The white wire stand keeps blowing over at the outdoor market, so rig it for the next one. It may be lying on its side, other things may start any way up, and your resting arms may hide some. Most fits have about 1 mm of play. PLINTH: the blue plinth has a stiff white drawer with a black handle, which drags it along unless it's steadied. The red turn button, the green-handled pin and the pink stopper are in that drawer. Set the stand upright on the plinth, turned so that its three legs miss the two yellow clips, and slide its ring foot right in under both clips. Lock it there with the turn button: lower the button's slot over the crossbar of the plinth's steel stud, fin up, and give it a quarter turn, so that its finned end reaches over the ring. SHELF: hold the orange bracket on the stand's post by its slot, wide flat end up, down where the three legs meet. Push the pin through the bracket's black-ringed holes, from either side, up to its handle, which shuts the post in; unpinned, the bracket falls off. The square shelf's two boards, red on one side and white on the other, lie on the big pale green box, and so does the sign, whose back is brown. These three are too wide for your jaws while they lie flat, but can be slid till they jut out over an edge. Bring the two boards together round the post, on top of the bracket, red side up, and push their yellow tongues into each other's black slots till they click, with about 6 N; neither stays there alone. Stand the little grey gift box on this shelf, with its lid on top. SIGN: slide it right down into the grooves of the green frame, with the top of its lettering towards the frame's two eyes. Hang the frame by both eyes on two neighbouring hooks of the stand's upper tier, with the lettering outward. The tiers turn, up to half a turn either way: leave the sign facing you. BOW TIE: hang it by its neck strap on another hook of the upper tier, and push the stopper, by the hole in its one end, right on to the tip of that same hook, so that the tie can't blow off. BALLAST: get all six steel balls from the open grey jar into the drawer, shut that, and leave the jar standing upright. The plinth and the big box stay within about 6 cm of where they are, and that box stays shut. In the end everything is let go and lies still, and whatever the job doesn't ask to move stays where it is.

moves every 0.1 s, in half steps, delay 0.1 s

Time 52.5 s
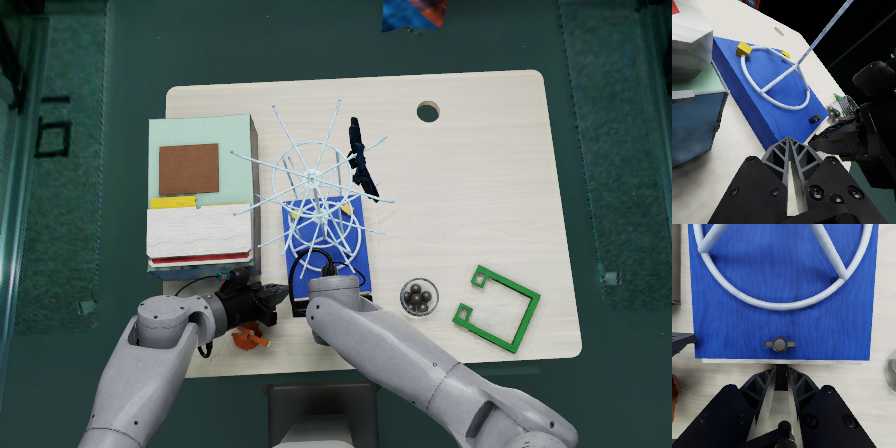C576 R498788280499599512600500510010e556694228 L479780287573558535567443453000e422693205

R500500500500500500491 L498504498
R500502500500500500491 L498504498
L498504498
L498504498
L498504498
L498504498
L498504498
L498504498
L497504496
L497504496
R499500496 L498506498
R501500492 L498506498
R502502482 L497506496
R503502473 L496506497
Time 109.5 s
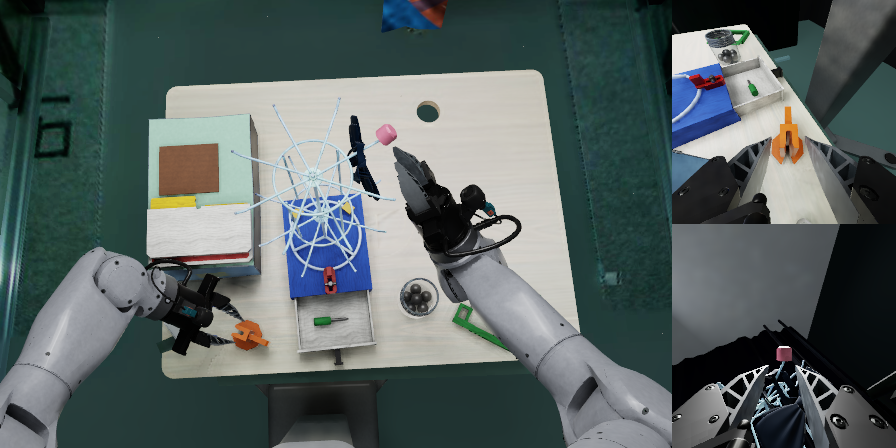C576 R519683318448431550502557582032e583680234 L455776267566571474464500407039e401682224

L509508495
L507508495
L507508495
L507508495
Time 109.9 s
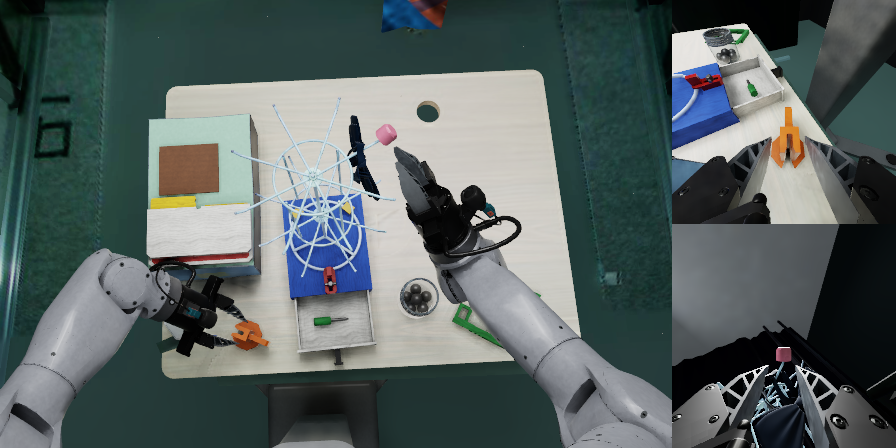C576 R519683318448431550502558582032e582681233 L456777267566571474464500407039e402682224

Re491510491 L509508495
Re491510489 L507504495
L503502496500502500461
L501502496500502500461
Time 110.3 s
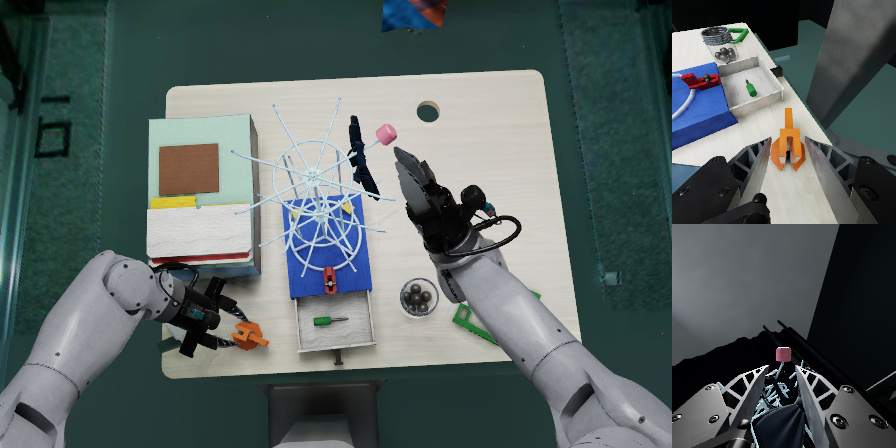C576 R519683318448431550502558582032e581682231 L457778266565571474464500407023e403683224

L504500497500502500476
L504500497500500500479
L502500498500500500479
L502500498500500498479
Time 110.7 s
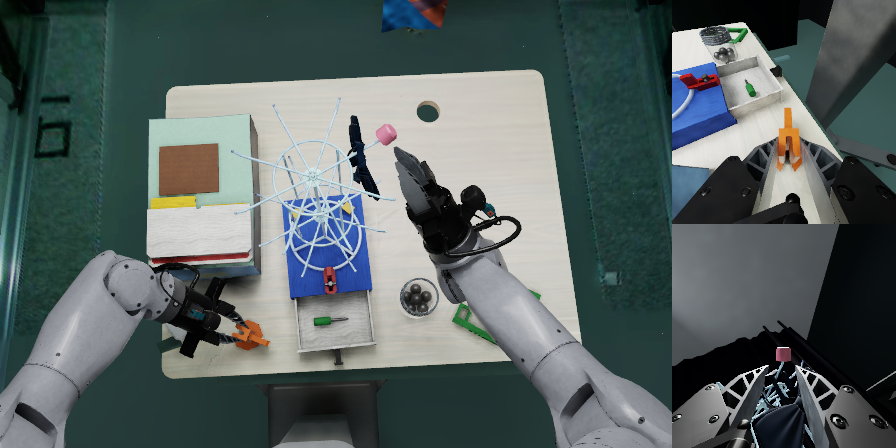C576 R519683318448431550502558582032e581682231 L458778266565571474463500407022e403683224

hold
hold
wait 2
R501506494498496498500 L502488500
R502512486494494497500 L504476499504500499490
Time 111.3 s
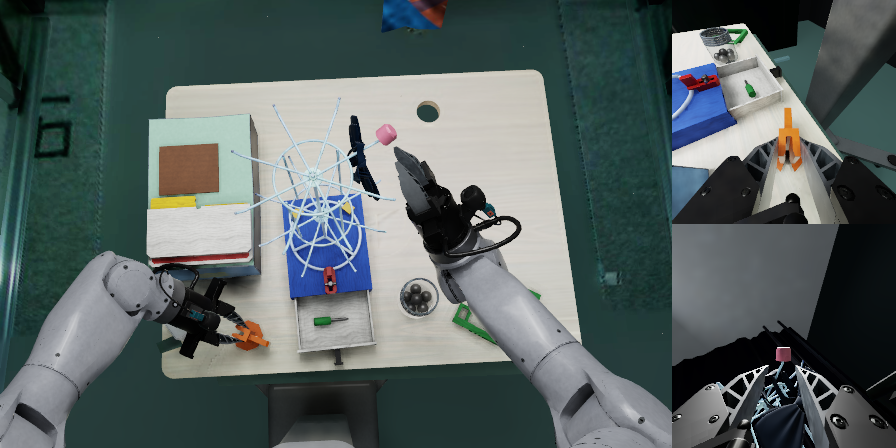C576 R519683318447431550501558581032e582681231 L458778266566570474463500407022e402682224

R504514481491492495500 L502470502
R504514481491490495500 L500472498504500499490
R506514483491490495500 L500470500
R504510485492492497500 L500476500502500498490
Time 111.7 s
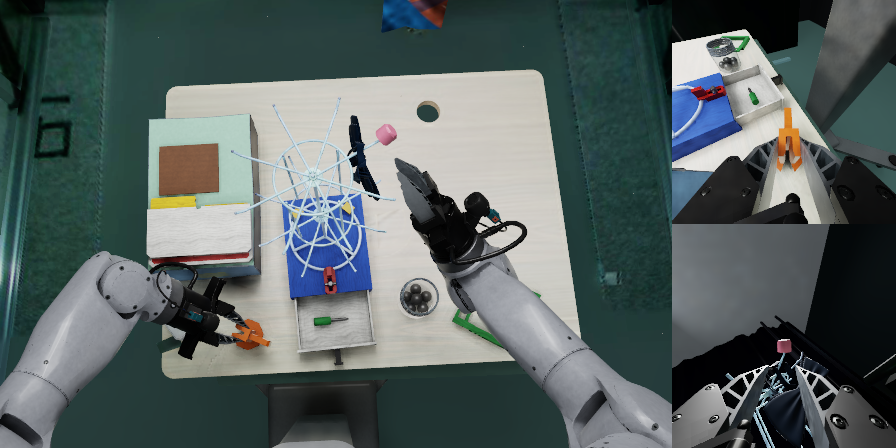C576 R519686315443436551499563578032e585680229 L458772266566571476463502407022e399681221

R504512481491492495500e514494480 L504482501509502495490
R503516477489490495500e515490478 L510488499515500494490
R509518477487490496500 L512488496515500494490
R507518477487488494500 L509488495515502494490
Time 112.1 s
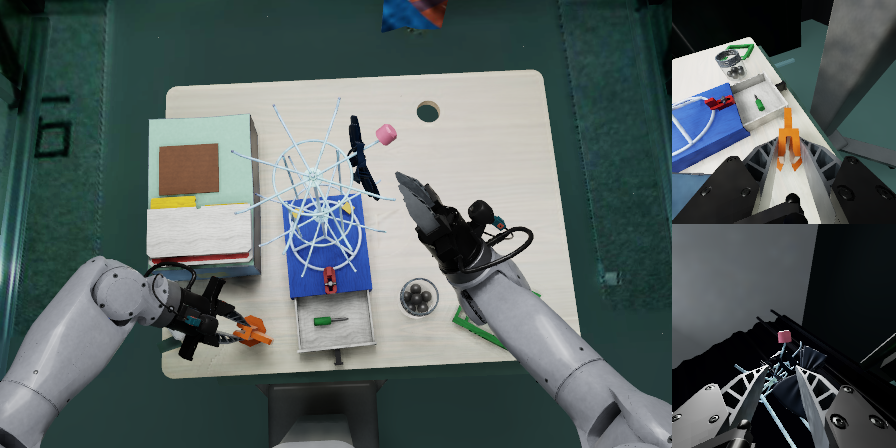C576 R520689311437441551496568573032e588678226 L460769267569570481464511407022e397679218

R504512485493492495500 L506492497510500497490
R504512483494492497500 L506492497510500497490
R503514479489490495500 L508492501515500494490
R505518475489488493500 L510492497517500492490
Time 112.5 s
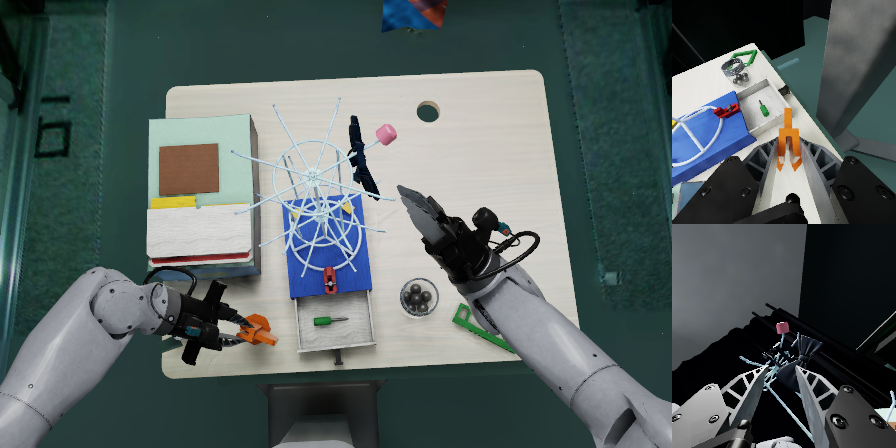C576 R521692308432447551493573568032e591675225 L462767267571569487464521409022e395678215

R505518475489488493500 L511492494515500494490
R504512483492492497500 L507494495510502497490
R502512484492492497500 L508492499509502495490
R501516480491490495500e506494487 L508492501513500494490
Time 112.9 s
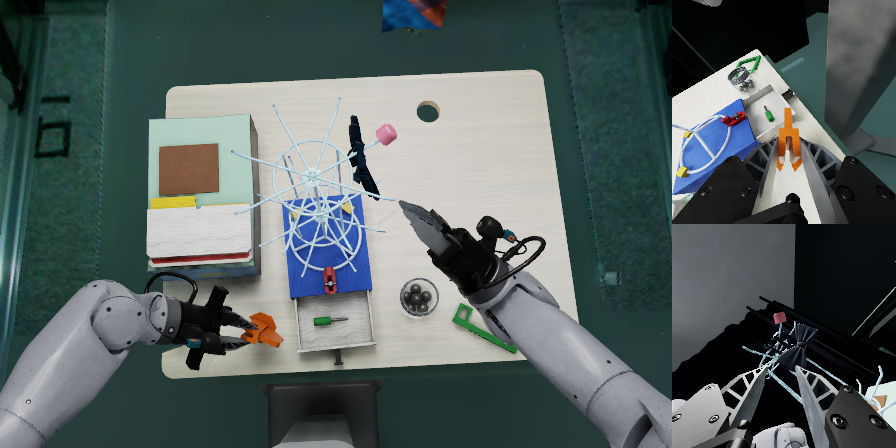C576 R522696304426454549491579561032e594672223 L464766266575566494465532412022e393677211

R501520478491490493500e508492487 L510492499515500494490
R503520479489492495500 L512492496515500494490
R502516482491492495500 L508492497511500494490
R500516482491490495500 L507492495509500495490
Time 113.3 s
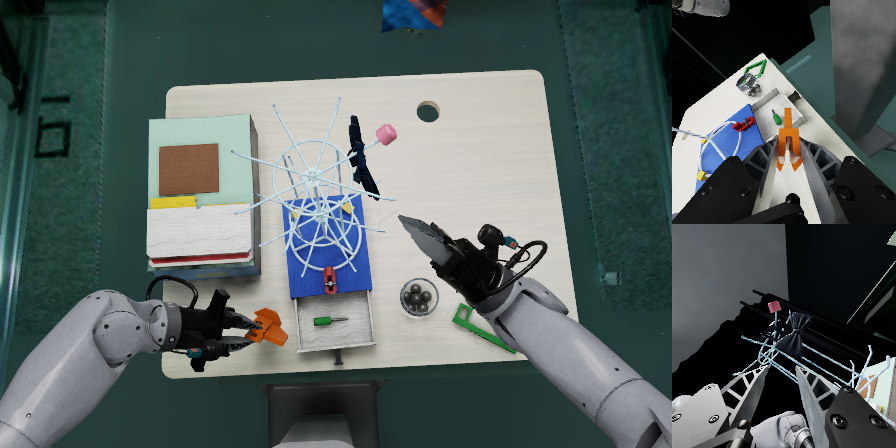C576 R522699300422459547490583555032e596670222 L466765266577564501466542416022e393676208

R497518480492490497500 L508492499511500494490
R495522480491492495500 L510492499513502494490
R497522480491490495500 L510492499513500494490
R497522478489490495500 L510492499513500494490
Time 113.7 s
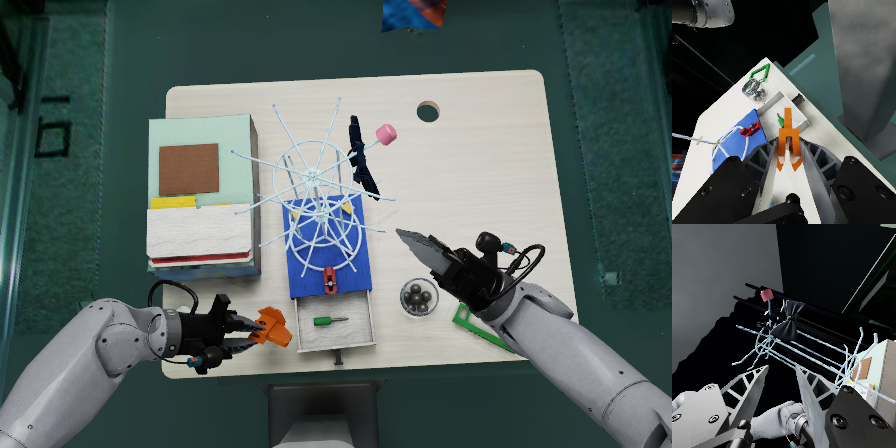C576 R521704296417465544489587549032e597669222 L468763266580560506468551420022e393676205

R498514486494494497500 L508494497508500497490
R496514486496494497500 L508494499508500497490
R494520485494494497500 L508494501509500495490
R494522485492494497500 L510494499509500495490
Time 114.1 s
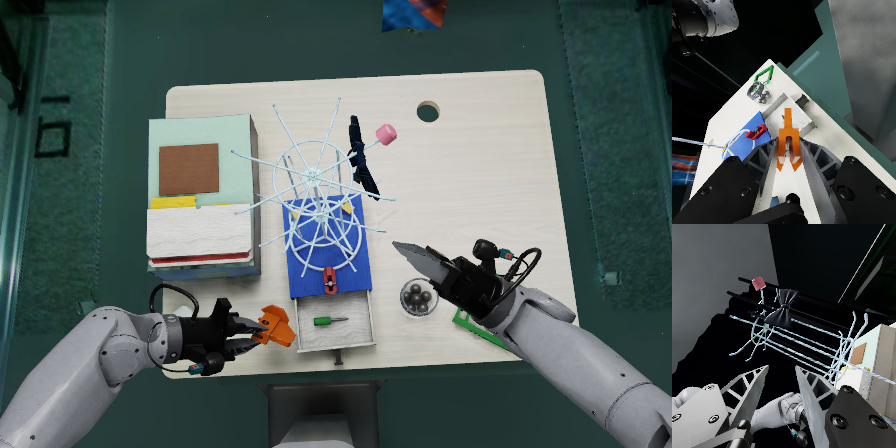C576 R520708292414470541489590543032e597668222 L470762266582557511470558424022e393676203

R492522483492492497500 L508494499509500495490
R492522483494492497500 L510492499509500495490
R492522485494494497500 L508494499509500495490
R492520487494494497500 L508494499509500495490
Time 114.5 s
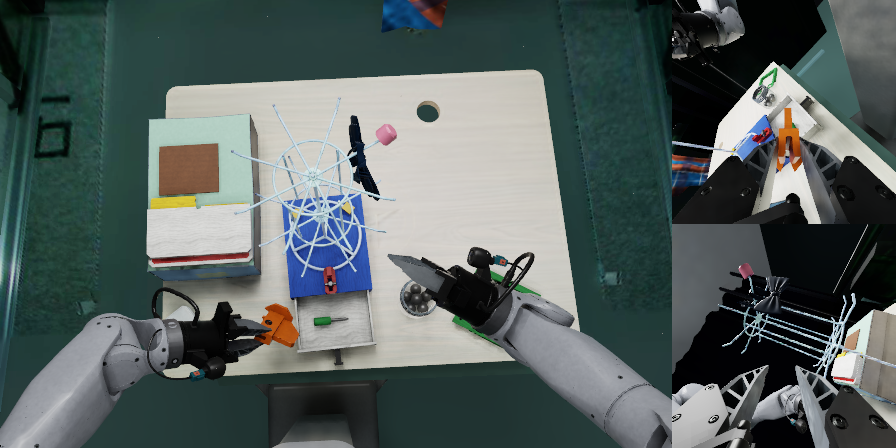C576 R519713289411474538489592537032e597669222 L471761266584553515472564429022e393676201

R492520485494494497500 L508496499510500497490
R490520485494494497500 L508494499510500497490e494494501
R490522485494492497500 L508492499509500495490e492494503
R490522485494492497500 L506496497508502497490
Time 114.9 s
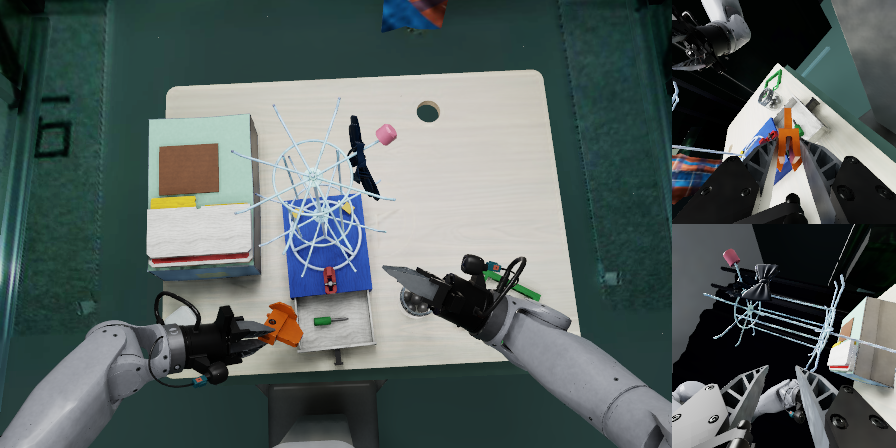C576 R517717286409478536490594533032e596669222 L473760266585550518474569433022e393676200

R490520485494494499500e491512495 L506496499508500497490
R490522485494494499500e491512493 L508494499510500497490
R490522485494494497500 L510496497509500495490
R492516489496496499500 L506496499508500497490
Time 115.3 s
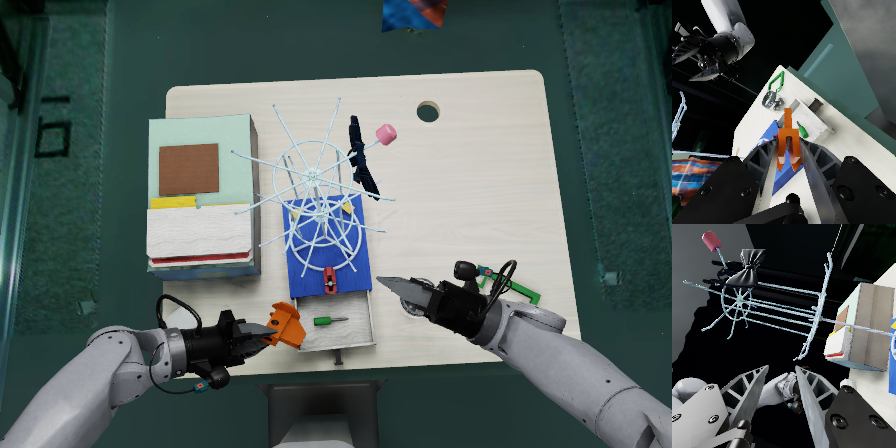C576 R515721283407482532490596527032e595671221 L474759266586546521475574438022e393675200

R492516489496496499500 L506496499506500497490e495496507
R492518487494494497500 L506494501507500495490e493496507
R490522485494494497500 L506496499510502497490
R490522485494494497500 L506496499510500497490
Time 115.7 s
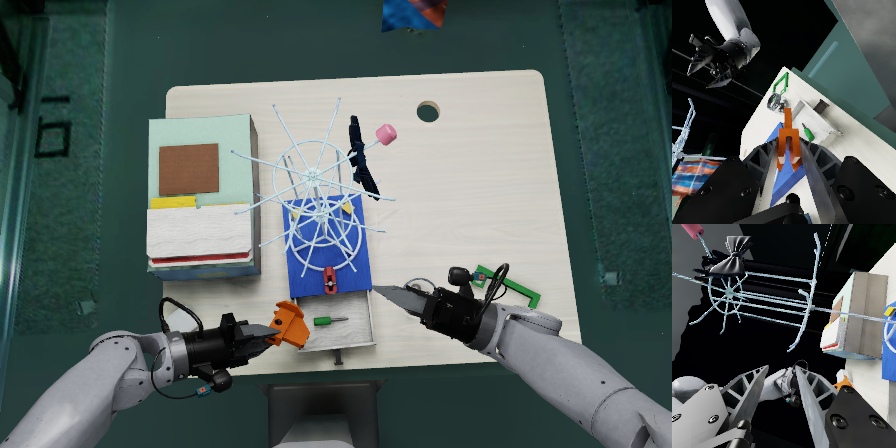C576 R513725280406485529492597523032e594672222 L475758266587542523477578442022e393675200

R490522485494492497500 L508494499510500497490
R490522485494492497500 L507498495508500497490
R490520485494494499500 L508496497507500495490
R492514489 L508498497506500497490
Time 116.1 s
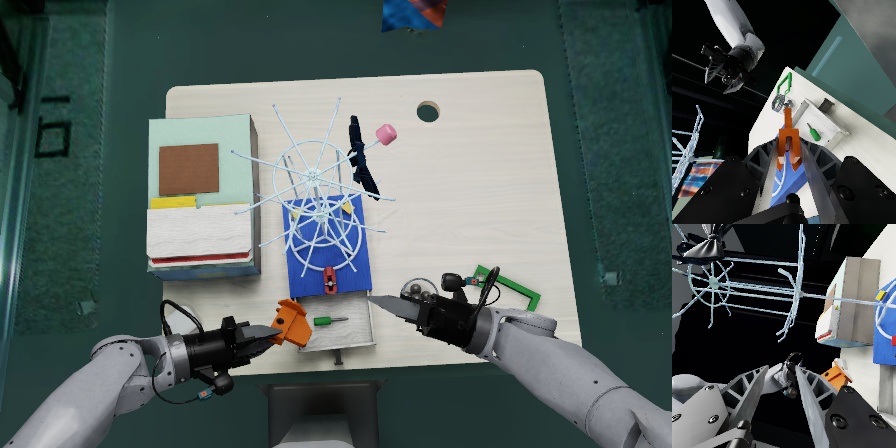C576 R512730277404489525493598518032e593673222 L476757266589538526479583448022e394676200

R492514489496496499500 L508498497506500497490
R490518487494494497500 L508496497509500495490e497500506
R490522485494492497500 L508496497509500495490e497500506
R490522485494492497500 L506498497508502497490
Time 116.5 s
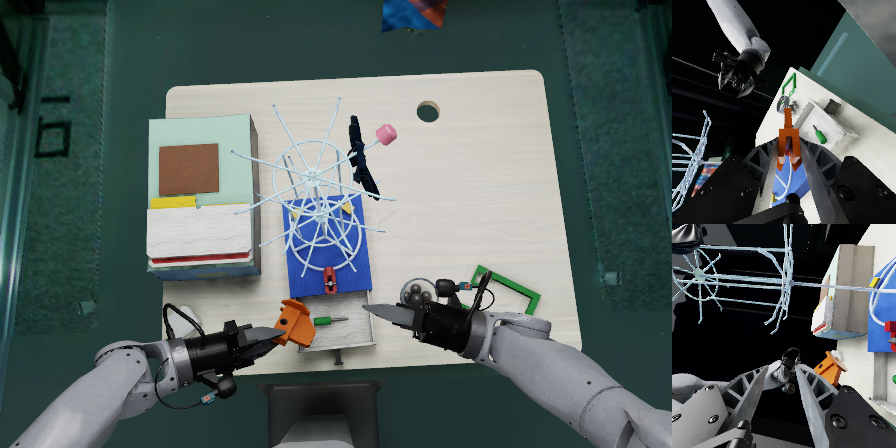C576 R510735273403492521494599513032e591675223 L478756265590534528482587453022e394676200

R490520487494494497500 L506494501510500497490
R490520485494494497500 L508494501510500497490
R490520485494494499500 L508496499508500497490
R491516489496496499500 L508498497506500497490
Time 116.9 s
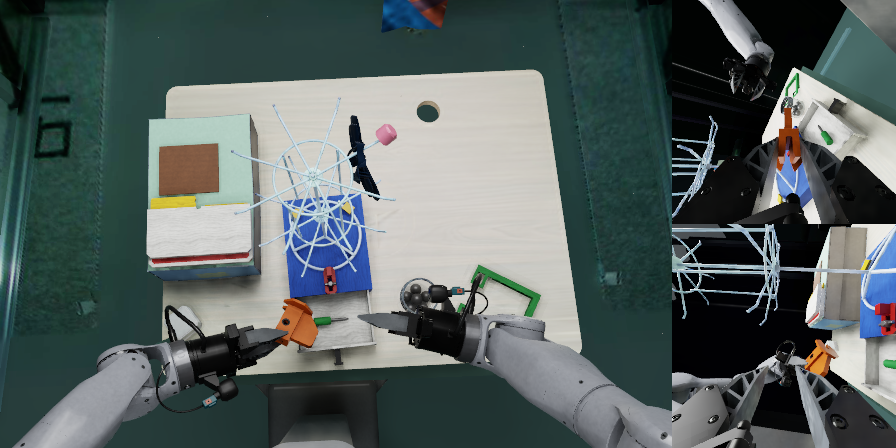C576 R508739271402495517496600508032e590676224 L479755266590530530484590458022e395677200

R491514491496496499500 L512494498511500494490
R493514491496494499500 L514492498517500492490
R493514491496496499500 L516492498517500492490
R495510493498496498500 L512492500515500494490
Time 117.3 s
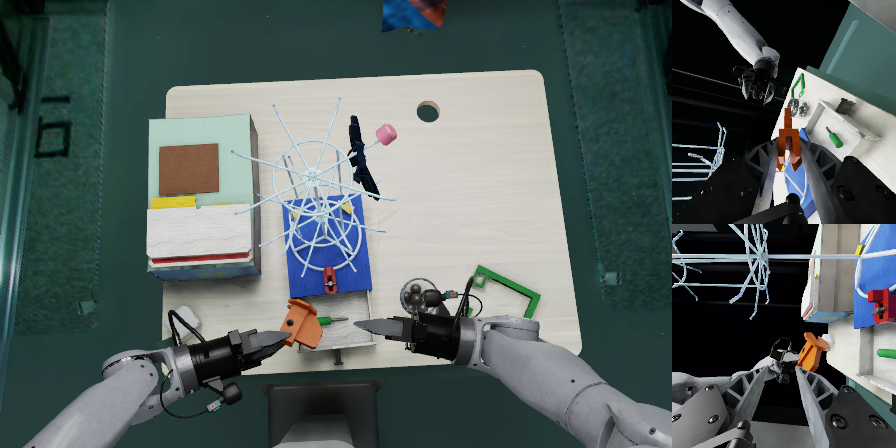C576 R507742268401497514497600505032e588678224 L481754265592523533488594467022e396678200

R495510493 L512492500515500494490
R495510495498498498500 L510492501513500494490
R495508495496496501500 L512494500511500494490
R495508495 L510494501511500494490
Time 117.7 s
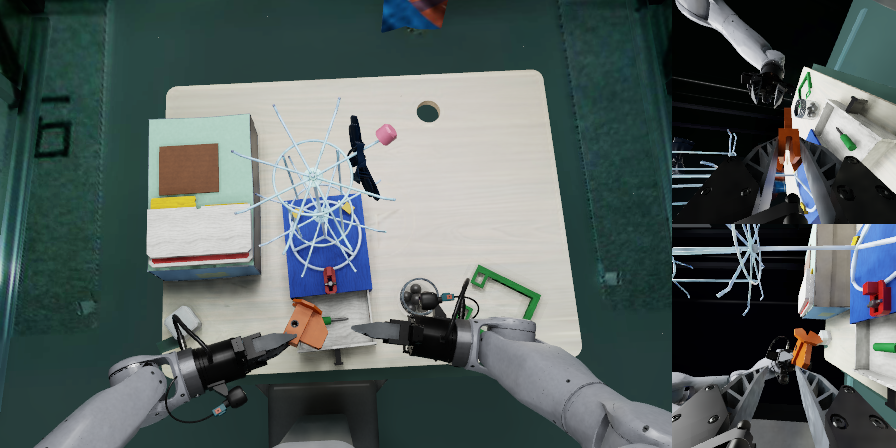C576 R506745266401498511498600502032e587679225 L483752265592515535492597478022e399680200

R496506497498498498500 L510494501509500495490
R495506495 L508494501510500497490
R497502496 L506494501508500497490
R497504496498498500500 L506496501508502497490
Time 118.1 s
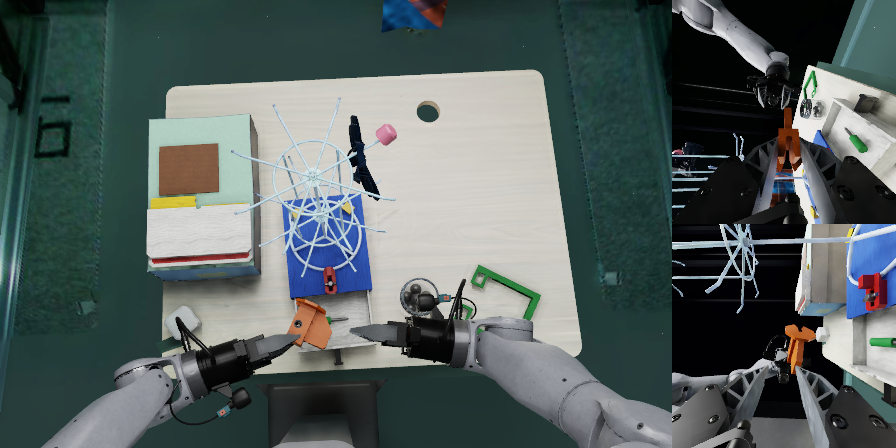C576 R505746266401499511499600501032e586679225 L485751265593511536495599484022e400681201

R497506494 L508494501510502497490
R495506495498498500500 L508494501510500497490
R495506495 L508494501509500495490
R496506497498496500500 L508494501509500495490
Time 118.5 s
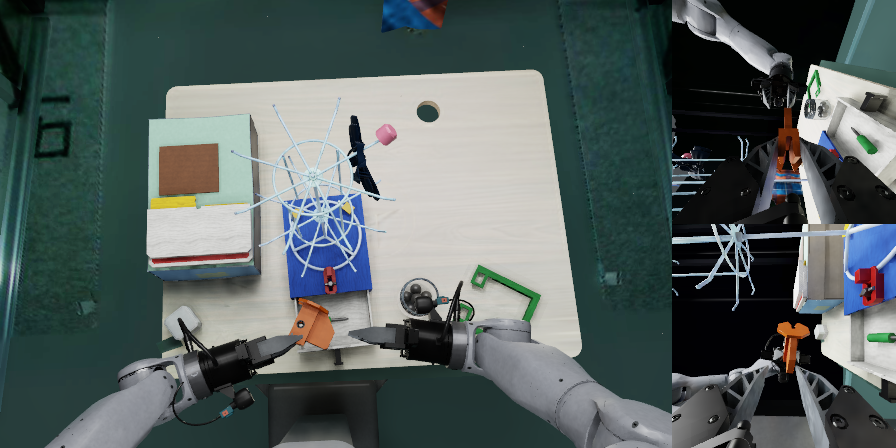C576 R504748264400500509500600499032e585680226 L486750265593505536498600491022e402683201

R497506496 L508494501510500497490
R496504499498498498500 L508494499510500497490
R496504497 L508494501508500497490
L506498501
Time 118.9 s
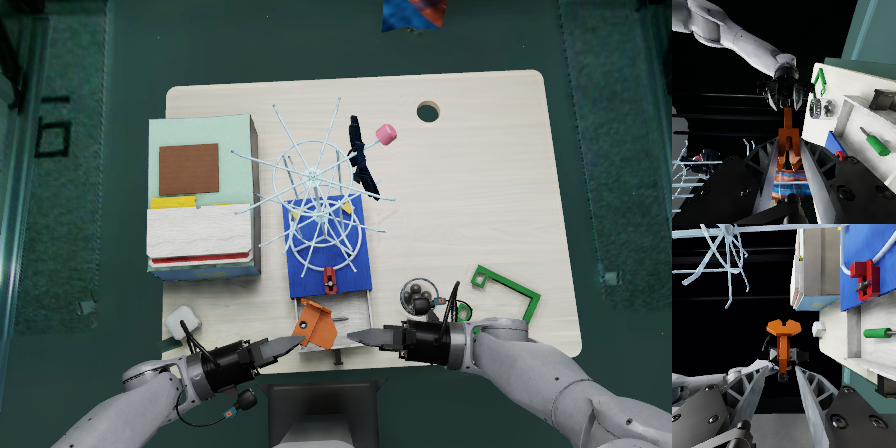C576 R504749264400501507501600497032e584681226 L487750265593501536500600496022e403684202

hold
hold
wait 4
R490498499
R482498500
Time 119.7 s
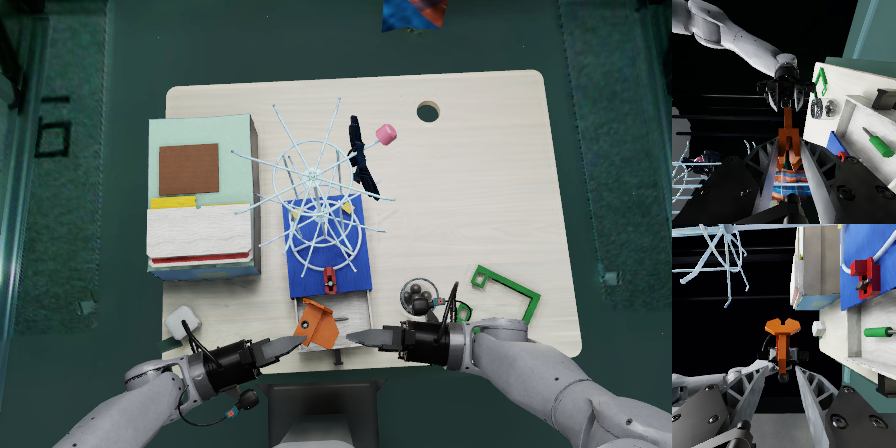C576 R503749264400501507501600497032e584681226 L488749265593501536500600497022e404684202

R478498499
R482500498
R482500500
R484500500
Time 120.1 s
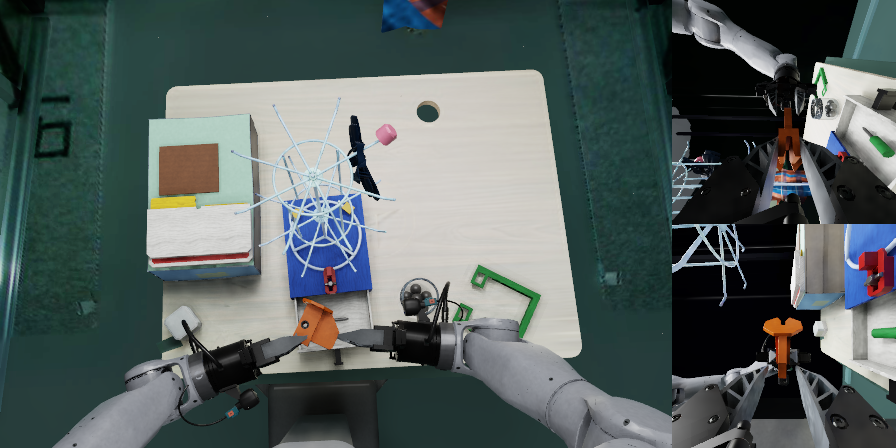C576 R499749264400501507501600497032e583682226 L488749265593501536500600497022e404684202

R486498500500498502500
R488498500
R488500500
R490502499
